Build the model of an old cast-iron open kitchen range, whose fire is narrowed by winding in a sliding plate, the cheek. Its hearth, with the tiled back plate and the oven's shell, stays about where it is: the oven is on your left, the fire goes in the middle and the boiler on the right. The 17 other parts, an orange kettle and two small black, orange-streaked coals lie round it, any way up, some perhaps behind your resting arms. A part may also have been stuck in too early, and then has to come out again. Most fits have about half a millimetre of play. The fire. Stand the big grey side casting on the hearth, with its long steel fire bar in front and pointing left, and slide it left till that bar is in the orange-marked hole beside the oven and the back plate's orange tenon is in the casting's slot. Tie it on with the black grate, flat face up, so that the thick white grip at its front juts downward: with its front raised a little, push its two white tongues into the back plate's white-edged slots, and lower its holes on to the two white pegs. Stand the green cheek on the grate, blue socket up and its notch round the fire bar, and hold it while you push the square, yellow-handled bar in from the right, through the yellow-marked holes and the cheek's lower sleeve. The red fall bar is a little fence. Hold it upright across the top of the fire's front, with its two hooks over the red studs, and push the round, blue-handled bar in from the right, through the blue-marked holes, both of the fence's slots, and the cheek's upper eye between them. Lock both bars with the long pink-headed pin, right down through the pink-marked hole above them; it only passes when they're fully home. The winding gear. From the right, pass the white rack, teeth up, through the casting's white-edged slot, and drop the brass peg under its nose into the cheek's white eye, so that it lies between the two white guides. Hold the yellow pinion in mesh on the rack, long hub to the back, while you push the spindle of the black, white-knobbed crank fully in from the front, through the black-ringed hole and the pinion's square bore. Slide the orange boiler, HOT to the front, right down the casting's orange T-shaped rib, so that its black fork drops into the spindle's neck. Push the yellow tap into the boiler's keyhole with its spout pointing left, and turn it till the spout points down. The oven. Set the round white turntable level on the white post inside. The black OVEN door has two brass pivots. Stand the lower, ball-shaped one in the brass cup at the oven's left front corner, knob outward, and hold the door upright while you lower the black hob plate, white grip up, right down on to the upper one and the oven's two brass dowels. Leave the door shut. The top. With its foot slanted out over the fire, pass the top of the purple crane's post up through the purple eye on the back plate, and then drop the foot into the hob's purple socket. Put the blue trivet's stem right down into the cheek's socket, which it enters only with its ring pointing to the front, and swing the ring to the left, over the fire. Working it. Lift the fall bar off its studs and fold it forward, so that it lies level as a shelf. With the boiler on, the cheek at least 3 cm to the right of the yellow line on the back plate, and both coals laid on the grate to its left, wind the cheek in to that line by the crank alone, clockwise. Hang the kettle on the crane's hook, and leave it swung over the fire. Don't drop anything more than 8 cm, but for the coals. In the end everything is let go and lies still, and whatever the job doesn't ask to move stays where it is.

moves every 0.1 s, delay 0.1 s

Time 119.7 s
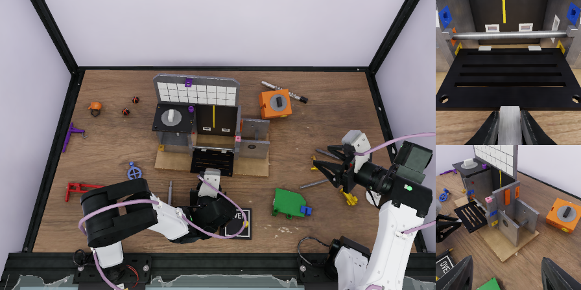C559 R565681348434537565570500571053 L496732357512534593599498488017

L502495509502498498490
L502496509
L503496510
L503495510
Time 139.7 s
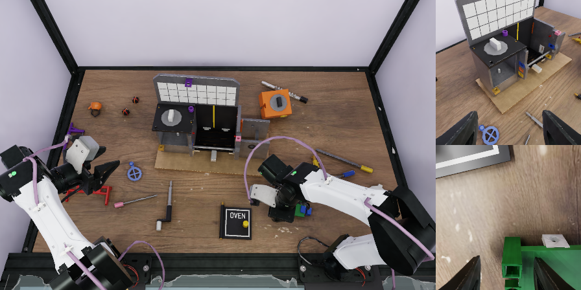C559 R545741331494600503526499597040 L436681347566539564570498429051

R496499504502498502500 L501498501
R497499503501498502500 L501498501
R497499503 L501498501
R497499503 L501498501
R497499503
R497499503
R497499503
R497499503
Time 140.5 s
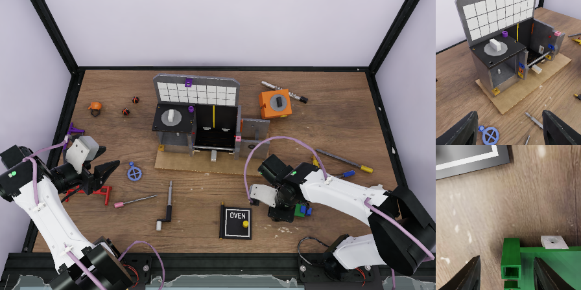C559 R545741331493600503526499597040 L436681347567538564570498429051

R498499502
R499499502
hold
hold
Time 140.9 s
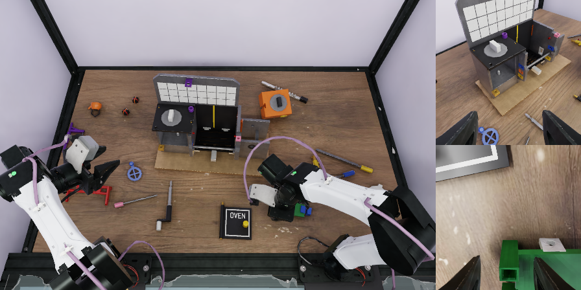C559 R544741332493600504524498597040 L436681347567538564570498428051

hold
R499499500500500500460 L506508498494504503491
R500499499500500500460 L514515495488509505491
R497490502501500501479 L526526490481516510494
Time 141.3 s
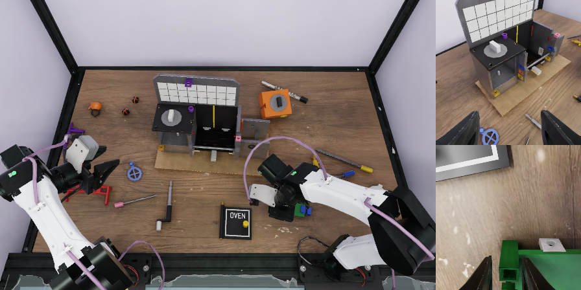C559 R544741332493600504524498597018 L437681347568538563569497427046

R495480505502500502487 L532536485474520515500
R497457505502501502487 L532542479471522521500
R497435506502502503487 L527544476471521526500
R489429506497510507490 L521543473474520530500
